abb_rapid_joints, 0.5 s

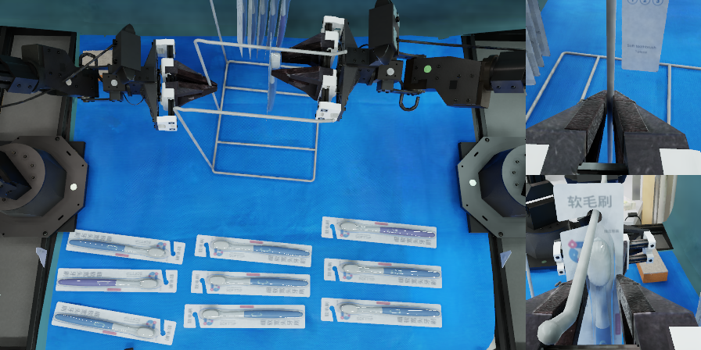R joints -25 0 41 -29 -44 22, 138 -4 235, 9 100 -2, 100 -9 -2, 19. L joints 42 0 60 45 -57 -20, 153 113 135, 7 -98 -17, -100 -7 -2, 2. Camera -162 28 768, 24 -1 -97, 0 -100 1
T_ROB_R: MoveAbsJ [-24.5,0.0,41.0,-28.9,-44.4,22.0], vmax, fine, tool0;
T_ROB_R: g_MoveTo 19.0;
T_ROB_L: MoveAbsJ [41.6,0.2,60.3,45.2,-57.1,-19.8], vmax, fine, tool0;
T_ROB_L: g_MoveTo 1.7;

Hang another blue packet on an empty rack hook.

T_ROB_R: MoveAbsJ [-24.3,0.8,40.1,-28.6,-44.2,21.9], vmax, fine, tool0;
T_ROB_R: g_MoveTo 7.6;
T_ROB_L: g_MoveTo 0.0;
